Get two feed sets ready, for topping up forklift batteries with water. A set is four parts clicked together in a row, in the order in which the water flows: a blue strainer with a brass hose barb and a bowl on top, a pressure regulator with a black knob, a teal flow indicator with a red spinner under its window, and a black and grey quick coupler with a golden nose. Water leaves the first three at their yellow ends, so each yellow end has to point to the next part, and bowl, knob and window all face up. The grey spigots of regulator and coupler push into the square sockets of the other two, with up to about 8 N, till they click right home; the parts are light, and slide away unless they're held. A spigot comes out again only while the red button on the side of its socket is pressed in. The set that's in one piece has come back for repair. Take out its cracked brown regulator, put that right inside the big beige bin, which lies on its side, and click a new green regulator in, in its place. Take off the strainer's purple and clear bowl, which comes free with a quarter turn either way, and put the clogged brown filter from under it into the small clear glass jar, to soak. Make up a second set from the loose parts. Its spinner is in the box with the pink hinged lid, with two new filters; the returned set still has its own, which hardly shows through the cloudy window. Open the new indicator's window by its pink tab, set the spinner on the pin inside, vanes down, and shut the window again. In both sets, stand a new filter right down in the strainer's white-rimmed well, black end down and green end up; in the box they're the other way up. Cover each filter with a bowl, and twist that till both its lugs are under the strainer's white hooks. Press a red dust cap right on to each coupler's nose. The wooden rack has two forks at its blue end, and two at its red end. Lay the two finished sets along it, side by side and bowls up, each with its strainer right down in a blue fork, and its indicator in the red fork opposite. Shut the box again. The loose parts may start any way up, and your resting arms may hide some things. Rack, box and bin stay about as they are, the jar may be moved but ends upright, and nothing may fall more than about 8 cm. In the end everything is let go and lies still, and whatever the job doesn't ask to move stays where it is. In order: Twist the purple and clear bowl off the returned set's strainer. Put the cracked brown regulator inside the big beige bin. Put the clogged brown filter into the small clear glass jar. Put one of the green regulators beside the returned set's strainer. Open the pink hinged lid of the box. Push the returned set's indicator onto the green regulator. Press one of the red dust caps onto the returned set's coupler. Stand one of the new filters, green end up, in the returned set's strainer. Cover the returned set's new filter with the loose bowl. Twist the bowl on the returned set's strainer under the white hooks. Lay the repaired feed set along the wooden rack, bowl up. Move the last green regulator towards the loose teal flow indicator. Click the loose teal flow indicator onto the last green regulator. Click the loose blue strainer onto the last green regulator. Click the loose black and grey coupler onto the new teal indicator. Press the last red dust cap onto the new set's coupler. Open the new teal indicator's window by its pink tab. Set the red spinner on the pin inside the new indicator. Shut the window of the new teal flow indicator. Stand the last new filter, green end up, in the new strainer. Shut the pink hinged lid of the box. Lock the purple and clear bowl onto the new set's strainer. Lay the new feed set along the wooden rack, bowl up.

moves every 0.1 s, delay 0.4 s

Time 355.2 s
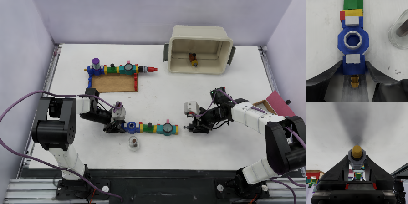C558 R551731357432573506495503400032 L480734359587550498498500400030

R497501495497499504490
R496498494497499503490
R496497494497499503490
R496497493497499503490
R496497494497499503490
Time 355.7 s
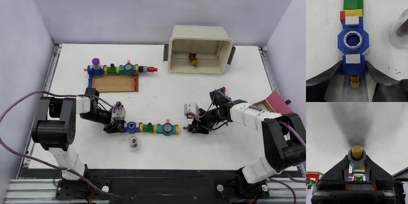C558 R551734358431572506496504400032 L480734359587550498498500400030

R497498494497499503490
R498498494497499502490
R499499495497499501490
R500500496
R501500497
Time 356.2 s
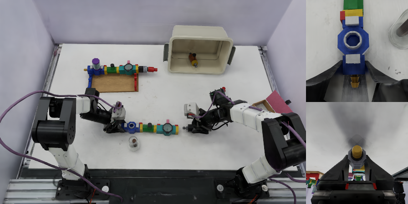C558 R550734358430571505496504400032 L480734359587550498498500400030

hold
hold
R500499502
R500499503
R500499503
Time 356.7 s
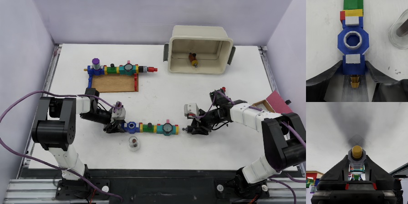C558 R550734356429570503497501400032 L480734359587550498498500400030

R500499503
R500499503
R500499502
hold
hold
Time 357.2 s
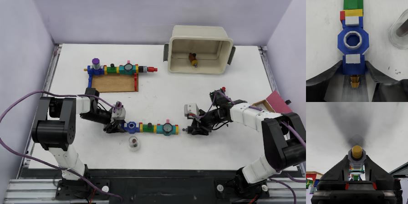C558 R550734356429571502497500400032 L480734359587550498498500400030

hold
R498503500
R495505500
R494506500
R493507501
R491508500
R491509500
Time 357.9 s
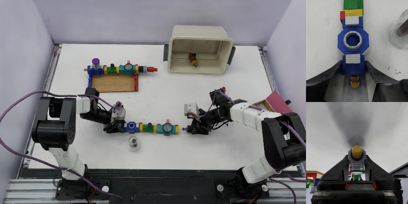C558 R550734356429570502497501400032 L480734359587550498498500400030

R493508499
R497507498
R499506498
R499506497
R499506497
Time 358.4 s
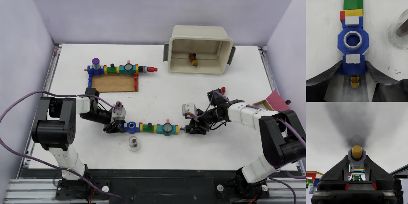C558 R547735357429570502498501400032 L480734359587550498498500400030

R500506497
R500505497
R501503499
hold
hold
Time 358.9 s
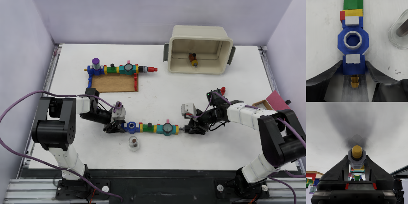C558 R547736357428570502498501400032 L480734359587550498498500400030

hold
hold
hold
hold
R500501500 L500501500
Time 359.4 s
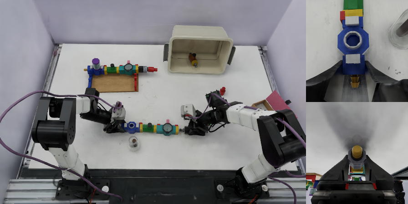C558 R547737356429570503497501400032 L480734359587550498498500400030

R498501500
R496501500
R495501500
R494501500
R491501500
R488501501
R486501501499501501490
R485501502
R484500503 L505501499
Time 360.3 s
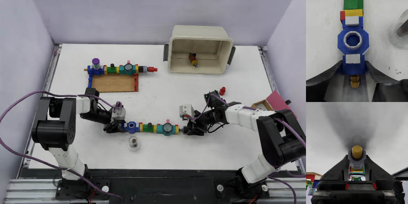C558 R545737356429571503497502400032 L480734359587550498498500400030

R482500503 L510501499
R478500503 L515500500
R478500503 L519500499501500500490
R479500502 L518500499
R480500502501497503490 L518500499
